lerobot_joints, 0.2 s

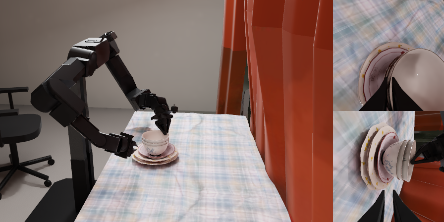R joints 10 82 39 -94 40 -26 -34, 275 -360 118, 40 78 -48, 24 42 88, 12. L joints 31 2 -59 89 42 25 -61, 394 -176 115, 29 -62 -73, -62 -70 35, 6. Camera 566 -1766 813, -10 93 -34, 99 10 0
{"right_j1.pos": 10.4, "right_j2.pos": 81.6, "right_j3.pos": 39.4, "right_j4.pos": -94.4, "right_j5.pos": 39.6, "right_j6.pos": -25.5, "right_j7.pos": -34.4, "right_grip.pos": 12, "left_j1.pos": 31.3, "left_j2.pos": 1.8, "left_j3.pos": -58.7, "left_j4.pos": 89.3, "left_j5.pos": 41.8, "left_j6.pos": 25.0, "left_j7.pos": -60.5, "left_grip.pos": 6}

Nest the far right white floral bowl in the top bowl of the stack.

{"right_j1.pos": 10.4, "right_j2.pos": 81.6, "right_j3.pos": 39.4, "right_j4.pos": -94.4, "right_j5.pos": 39.6, "right_j6.pos": -25.5, "right_j7.pos": -34.4, "right_grip.pos": 12, "left_j1.pos": 31.3, "left_j2.pos": 1.8, "left_j3.pos": -58.7, "left_j4.pos": 89.3, "left_j5.pos": 41.8, "left_j6.pos": 25.0, "left_j7.pos": -60.4, "left_grip.pos": 20}
